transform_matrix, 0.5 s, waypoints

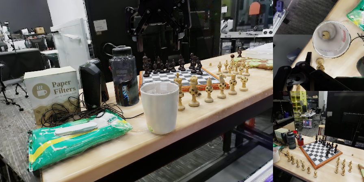R 279 318 211, 0 0 -100, 82 57 0, 88. Camera -72 584 266, 83 -46 -33, -51 -85 -9
matrix: -0.575 0.818 -0.001 0.279 0.818 0.575 0.000 0.318 0.000 -0.001 -1.000 0.211; gripper: 0.088

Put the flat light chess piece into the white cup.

done
